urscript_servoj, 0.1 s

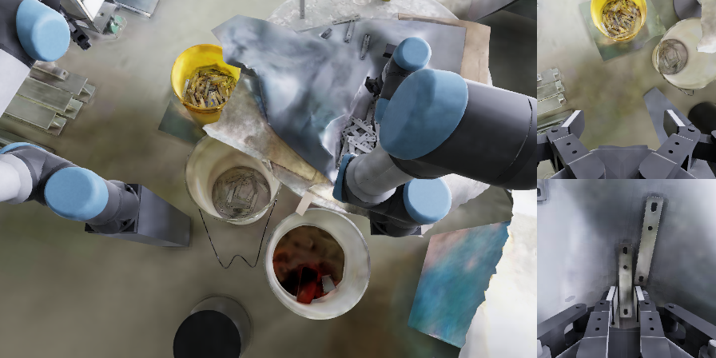R joints -197 -93 151 -158 -92 -1, 346 -377 41, 15 -8 -99, -30 -95 4, 19. L joints -204 -117 115 -90 -89 17, 337 400 330, 5 0 -100, -66 -75 -3, 85. Camera -157 -30 1033, 24 -1 -97, 1 -100 1
servoj([-3.4460, -1.6155, 2.6408, -2.7585, -1.6073, -0.0092]) # right
rq_move(197) # right
servoj([-3.5680, -2.0494, 2.0058, -1.5730, -1.5513, 0.2921]) # left
rq_move(0) # left

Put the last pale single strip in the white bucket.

servoj([-3.4464, -1.6027, 2.6428, -2.7722, -1.6068, -0.0086]) # right
